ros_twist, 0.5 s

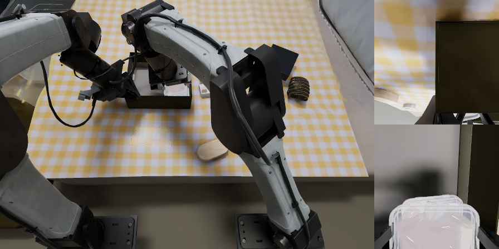R 403 28 63, 18 -21 -96, 5 -97 22, 69. L 347 138 84, -4 -53 -84, 100 2 -6, 2. Camera 48 0 551, 41 -1 -91, -2 -100 0

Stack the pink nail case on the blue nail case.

right_twist: {linear: {x: -0.003, y: 0.001, z: -0.025}, angular: {x: 0.01, y: -0.01, z: 0.00}}
right_gripper: {position: 0.059}
left_twist: {linear: {x: 0.000, y: 0.000, z: 0.000}, angular: {x: 0.00, y: 0.00, z: 0.00}}
left_gripper: {position: 0.000}
